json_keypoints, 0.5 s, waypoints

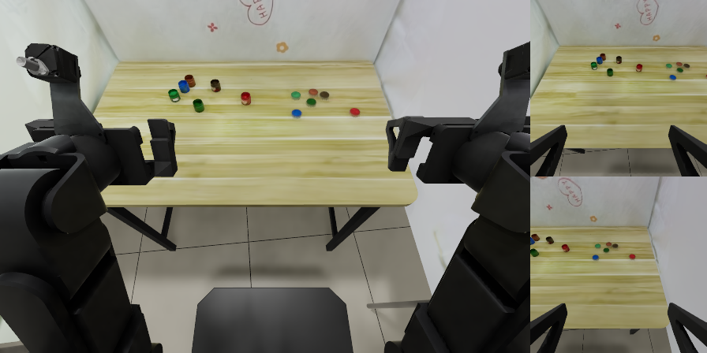R 436 -200 343, 87 0 -49, 0 -100 0, 99. L 435 205 339, 87 0 -50, 0 -100 0, 99. Base. Camera 219 24 590, 49 0 -87, 0 -100 0
{"right": {"points": [331.1, -200.0, 401.1, 435.9, -140.1, 342.9, 436.0, -259.4, 342.7]}, "left": {"points": [331.3, 205.4, 399.1, 435.4, 145.7, 339.6, 435.5, 264.9, 339.3]}, "base": [0.0, 0.0, 0.000]}

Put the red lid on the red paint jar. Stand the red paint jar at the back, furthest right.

{"right": {"points": [331.0, -199.8, 400.9, 435.8, -139.8, 342.8, 436.1, -259.2, 342.6]}, "left": {"points": [331.4, 205.4, 399.1, 435.5, 145.7, 339.6, 435.5, 264.8, 339.3]}, "base": [24.1, 7.6, -0.015]}
